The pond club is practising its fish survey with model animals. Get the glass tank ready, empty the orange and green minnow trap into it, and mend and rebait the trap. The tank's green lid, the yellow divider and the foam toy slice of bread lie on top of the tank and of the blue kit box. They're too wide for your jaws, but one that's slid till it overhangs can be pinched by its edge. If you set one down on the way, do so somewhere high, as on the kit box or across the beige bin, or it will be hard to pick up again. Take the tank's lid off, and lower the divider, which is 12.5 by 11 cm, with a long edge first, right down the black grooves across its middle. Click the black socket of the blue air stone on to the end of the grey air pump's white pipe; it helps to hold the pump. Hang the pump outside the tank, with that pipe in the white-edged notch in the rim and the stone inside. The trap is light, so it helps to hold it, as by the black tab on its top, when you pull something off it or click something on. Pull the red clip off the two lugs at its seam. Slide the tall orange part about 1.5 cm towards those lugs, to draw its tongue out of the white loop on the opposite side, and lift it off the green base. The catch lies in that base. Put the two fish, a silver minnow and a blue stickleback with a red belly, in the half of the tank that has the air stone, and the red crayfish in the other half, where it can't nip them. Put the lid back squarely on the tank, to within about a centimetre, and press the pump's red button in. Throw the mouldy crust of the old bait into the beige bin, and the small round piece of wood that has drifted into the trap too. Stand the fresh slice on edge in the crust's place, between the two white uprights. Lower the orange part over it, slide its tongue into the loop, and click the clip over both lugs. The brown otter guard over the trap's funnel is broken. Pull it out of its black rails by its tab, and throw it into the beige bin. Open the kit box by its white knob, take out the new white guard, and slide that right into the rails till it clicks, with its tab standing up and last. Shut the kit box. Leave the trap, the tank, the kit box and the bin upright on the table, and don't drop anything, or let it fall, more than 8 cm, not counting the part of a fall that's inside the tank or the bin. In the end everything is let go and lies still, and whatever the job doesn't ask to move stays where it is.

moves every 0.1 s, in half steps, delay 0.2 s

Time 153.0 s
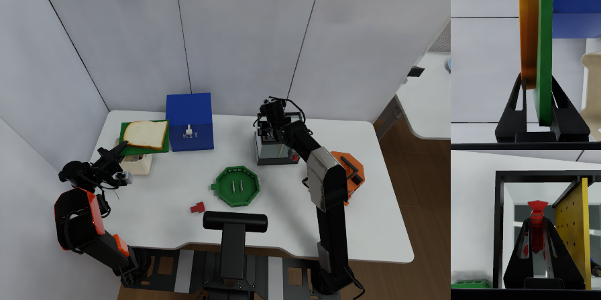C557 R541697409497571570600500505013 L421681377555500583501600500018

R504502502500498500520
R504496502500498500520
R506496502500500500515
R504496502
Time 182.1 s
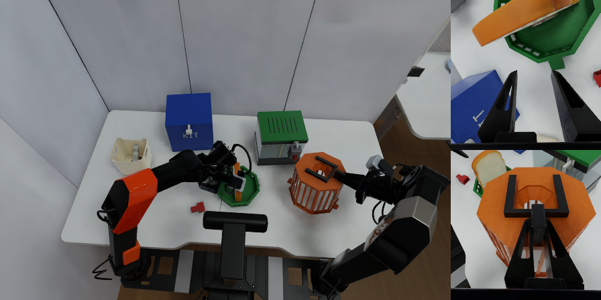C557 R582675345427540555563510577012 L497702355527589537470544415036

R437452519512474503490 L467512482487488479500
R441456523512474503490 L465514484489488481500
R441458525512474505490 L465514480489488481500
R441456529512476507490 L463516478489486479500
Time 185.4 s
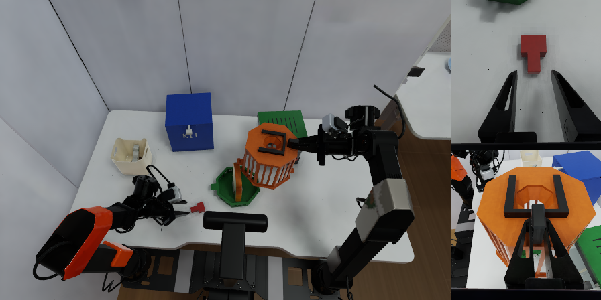C557 R544653357405527518518500598012 L469724337573564524530501405036

R423510514502478500490 L530536501496504502500
R438532509500480500490 L518526497496504502464
R454552504502482500490 L506518496496502504464
R464564504498484500490 L500508498496500502479
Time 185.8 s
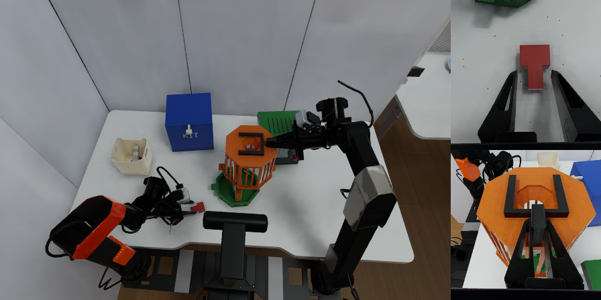C557 R528657360404527501501499600012 L474729338573564523528501404021

R472572501498488500490 L500506498498500502485
R478576499498490500490 L500504500498500502485
R488554497500494500490 L500504500498500502485
R490554496 L492486504498502500490
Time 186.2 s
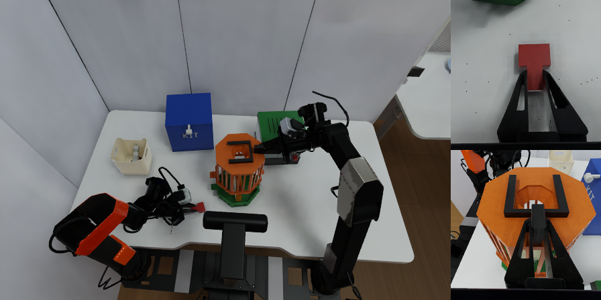C557 R522670361404527492492499600012 L474729338573564523528502404015

R490560498500500500490 L482466509498504500490
R492542494 L482466539498510498490
R496518494 L489472563502514496490
R498498498 L493488556500506498490
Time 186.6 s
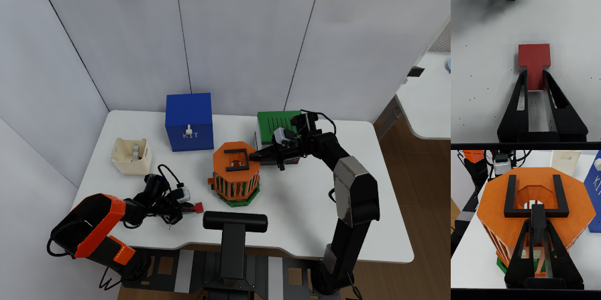C557 R521680361404526491491500600012 L473727338573566517524499403015

R500496498 L492500542496506500490
R500496498 L494498536498510500490
R500496498 L494496542500508498490
L496496534498506498490
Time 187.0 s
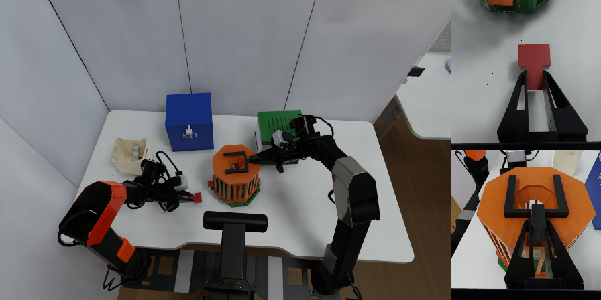C557 R521681360404527491491501600012 L471724348575565511515500401015

L495498526498504500490
L503498518
L509498514
L513498511500504500490
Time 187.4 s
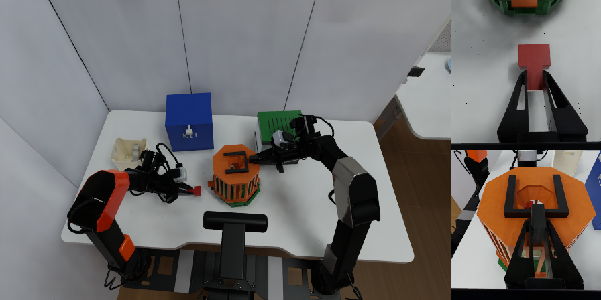C557 R521681360404527491491500600012 L471724353575565508511500401015

L514498509
L516500509
L510498506
L504498502
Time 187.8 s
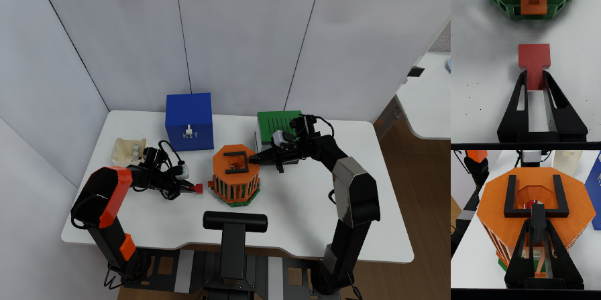C557 R521681360404527491491500600012 L473724355576565507510499401015

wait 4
R500506502
R500512502498500502490
R502516504
R502518502
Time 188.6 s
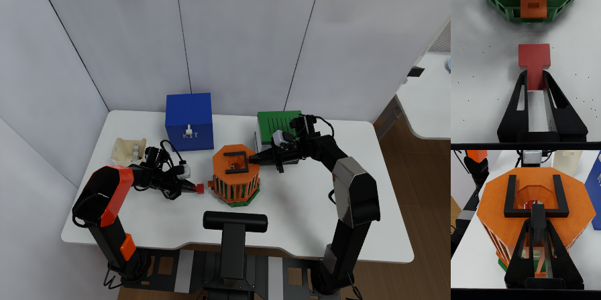C557 R521681360404527491491500600012 L473724355576565506510498400015

R500518502
R500516502
R502516504
R502520504
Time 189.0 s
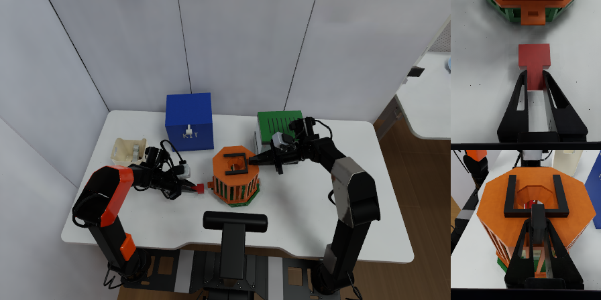C557 R520683360404526491491501600012 L473724355576565506510499400015

R500518502
R500516500498502500490
R500512498498502498490
R500512498
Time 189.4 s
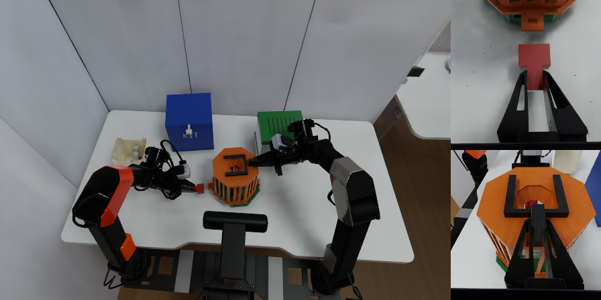C557 R520686361404526491491501600012 L473724355576565506510499400015

R500514498496502496490
R500516500
R500520500
R500524502
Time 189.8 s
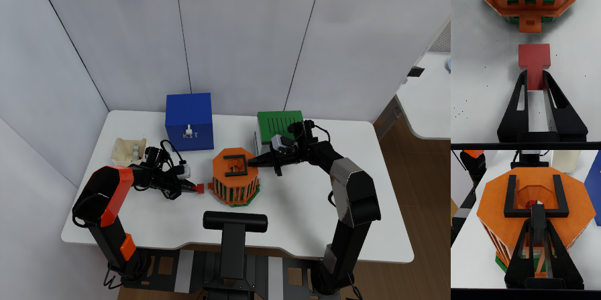C557 R520686360404526492492501600012 L473724355576565506510499400015

R500524500
R500500500500500500490
hold
R500504502
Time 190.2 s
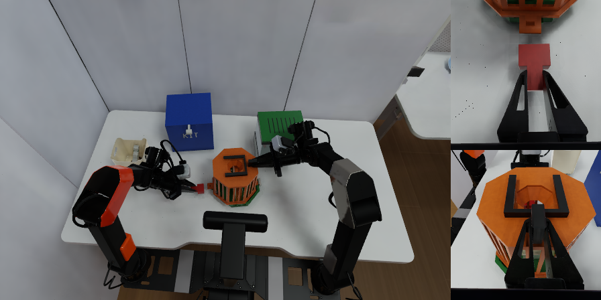C557 R520686360404526492492500600012 L473724355576565506510499400015

R500510502
R502508502
R502506504
R510504504
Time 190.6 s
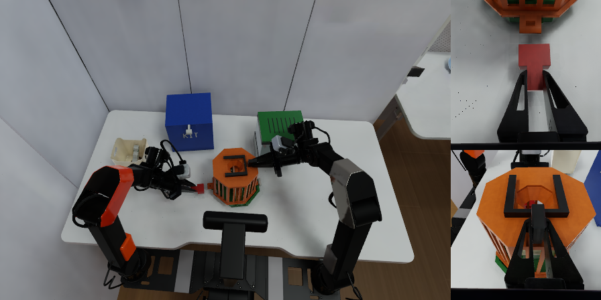C557 R520686360404526492492500600012 L473724355576565506510499400015

R514504505
R516504505
R516504505
R518504505
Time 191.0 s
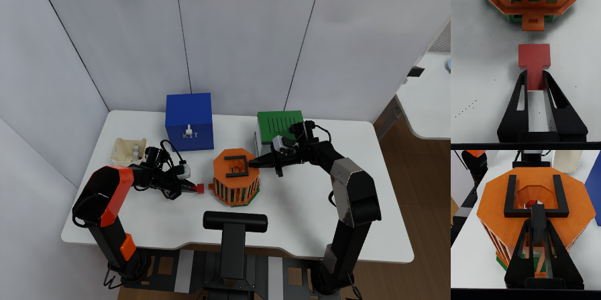C557 R521686360404526491491500600012 L473724355576565506510499400015

R518504505
R512504505
R506504506
R504504506
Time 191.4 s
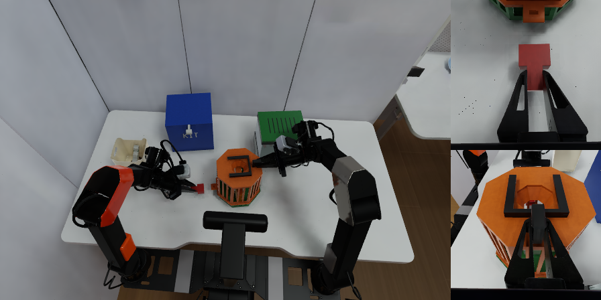C557 R524686360404526491491500600012 L473724355576565506510499400015

R504504504
R504504504
R504504504
R504504504
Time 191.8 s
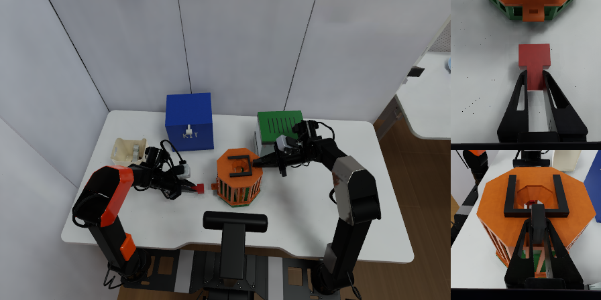C557 R524686360404526491491500600012 L473724355576565506510499400015

R502502502
hold
hold
R502508500 L508496502502502500490
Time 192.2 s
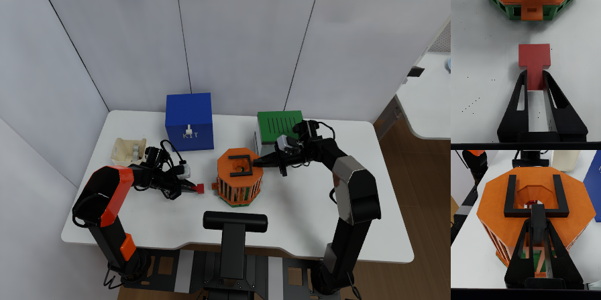C557 R524686360404526492491500600012 L473724355576565506510499400015

R502510500 L514492503506502498490
R502510500 L514492503506502498490
R502510500 L512496503
R500508500 L512498503
R500508500 L514500503
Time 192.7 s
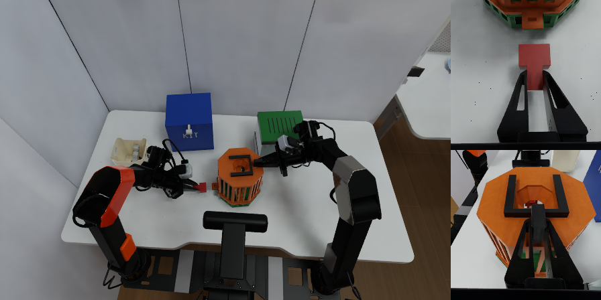C557 R525686360403525492492500600012 L476723356577564507508501400015

R500508500 L514500505502500500490
R500508502 L508500502
R500508500
R500508500
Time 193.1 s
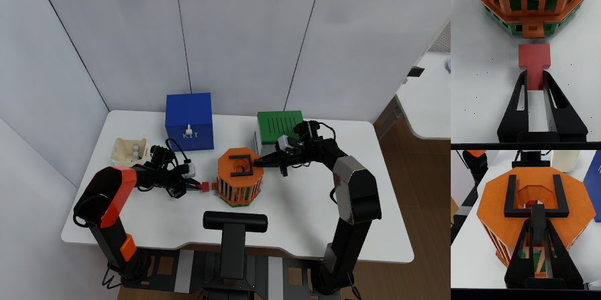C557 R525686360403525492491500600012 L478722356577564507508502400015

R498508502
R498508500
R500508500
R500508500
R498508500
R498508500 L512502501
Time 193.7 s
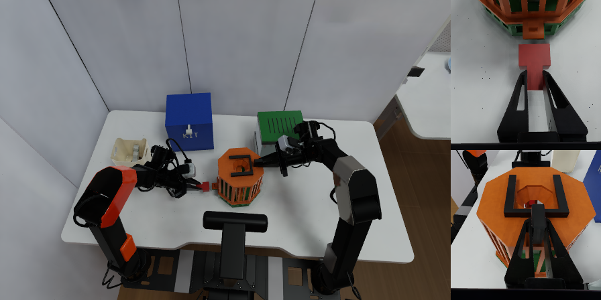C557 R525686360403525492491500600012 L478722356577564508508502400015

R500508500 L524502501
R500508500 L530502501
R498508502 L530500501
R498508500 L520500501
R498508500 L516502501
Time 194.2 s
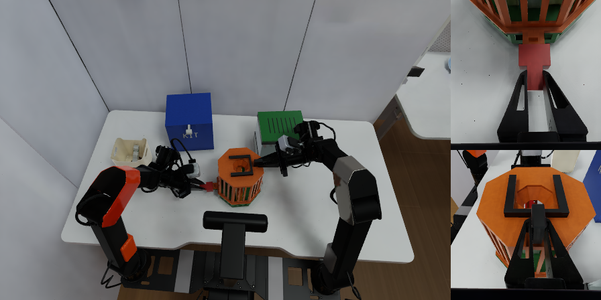C557 R525686360403525492492500600012 L482722357577564508509502400015

R500508500 L516502501
R500508500 L518502501
R498508502 L514502501
R498508500 L510502500
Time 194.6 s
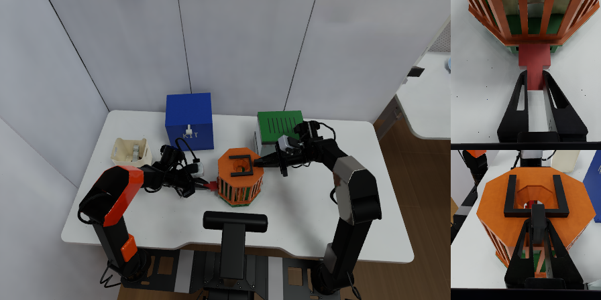C557 R525686360403525492492500600012 L486722357577564508509502400015

R498508500 L508502500
R498508500 L502500496
R498508500 L496500494
R500508500 L494500494
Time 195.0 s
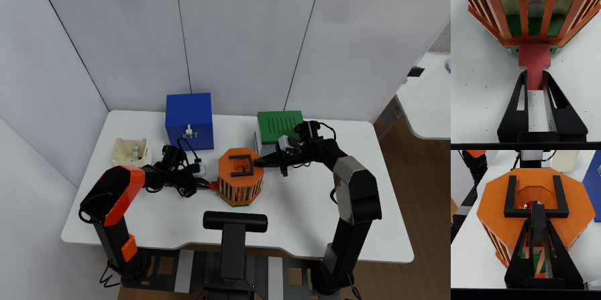C557 R525686361403525492492499600012 L486722357576564508509502400015

R500508500 L494500496
R498508500 L496500496
R498508500 L496502496
R498508500 L498502496
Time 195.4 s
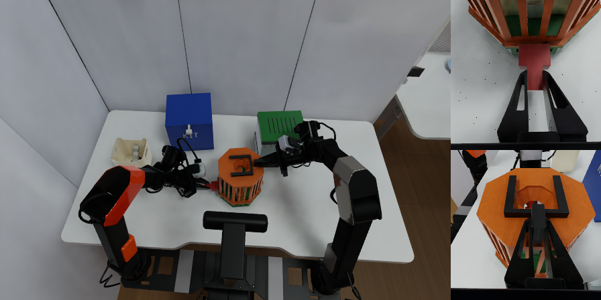C557 R525686361403525492492499600012 L486722357576564509509503400015

R498508502 L498502496
R498508502 L498500498
R498508500 L498500496
R498508502
R500508500
R500508500 L498502498498502500522
R498508500 L498502498498502500522
R498508500 L500500502500500500516
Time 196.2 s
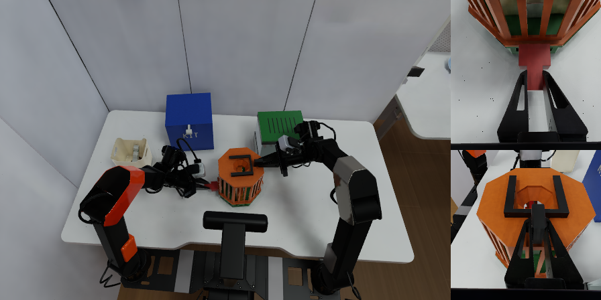C557 R525686360403525492492499600012 L486722357577564508508503400019

R498508500 L502496506
R498508502 L500498506
R498508500 L500498504
R498508502
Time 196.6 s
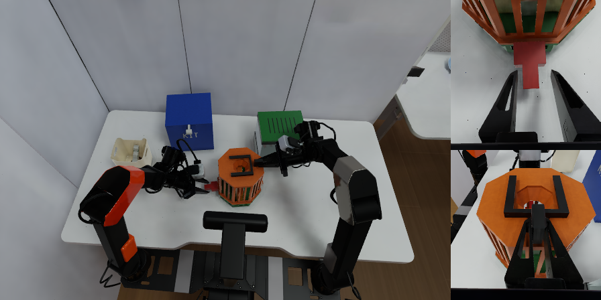C557 R525686360403525492492499600012 L486723356576564507508501400035

R498508502 L470470503502494498500
R498508502 L440440507504488498500
R498508502 L451436518508474494500
R498508502 L477448527510464492500
R498508502 L491464522510464494500
R498508502 L495468520510464496500
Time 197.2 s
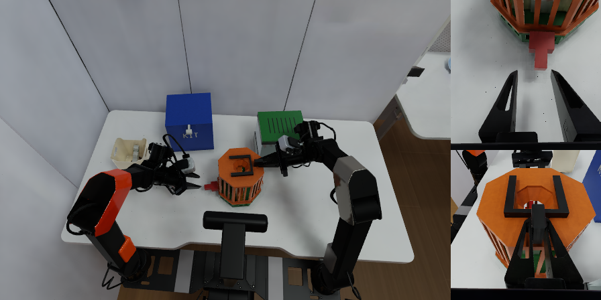C557 R525686360403525492492499600012 L478715359576562517521502402035

R498508502 L497468520510466494512
R498508502 L497468518510466494512
R498508502 L497470520510466494507
R498508502 L499468518510468494500
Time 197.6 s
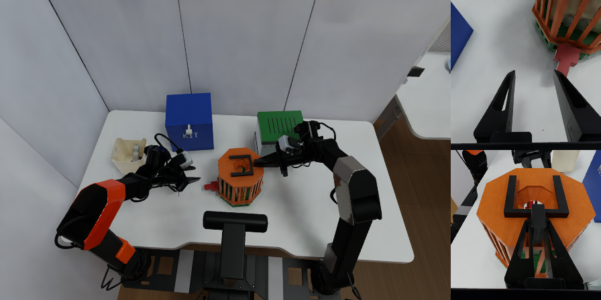C557 R525686360403525492492499600012 L476710365570559541548505412044

R498508502 L499468518508466494500
R498508502 L499470518508466494500
R500508502 L501468520510468494500
R500508502 L503468522508468494500
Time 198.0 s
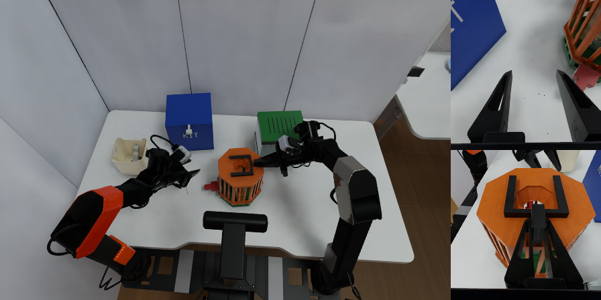C557 R525686360403525492492499600012 L474705371557554562570507429047

R498508500 L503472522506466494500
R498508500 L503474522506466496500
R498508500 L503476520506468496500
R498508500 L503476522506468496500
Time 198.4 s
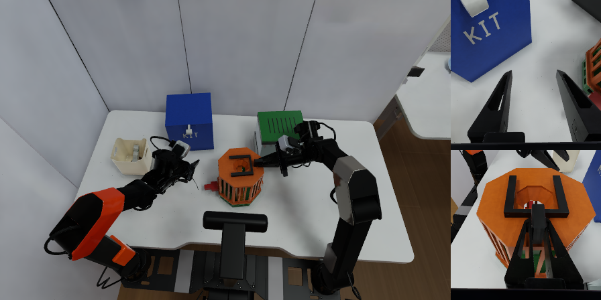C557 R525686361403525492492499600012 L472699376540548578587507451047

R498508500 L503480522504466496500
R498508500 L503480522504466496500
R500508500 L505480524506468496500
R500508500 L503480524506468496500
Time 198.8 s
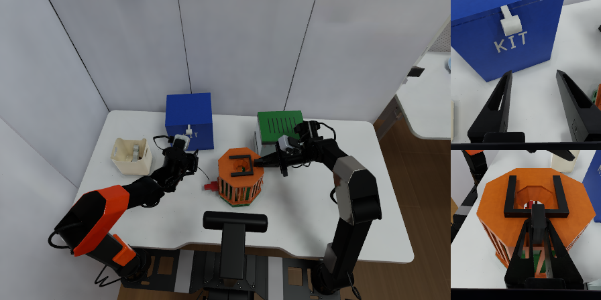C557 R525686361403525492492499600012 L470693381520543588597504476047

R498508502 L503482524504466496500
R498508500 L503482524504466496500
R498508500 L509492516500482500500
R498508500 L512504505
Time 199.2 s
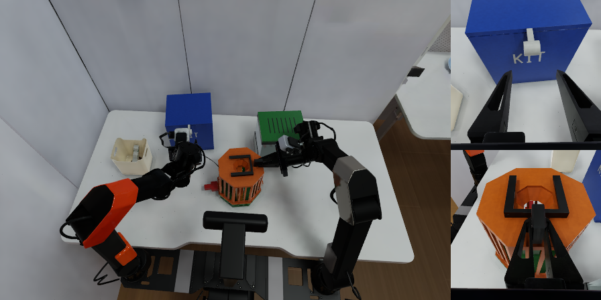C557 R525686361403525492492499600012 L468687386498538593600500502047

R498508500 L506506500
R498508500 L504504498
R500508500 L504502498
R500508500 L504502498
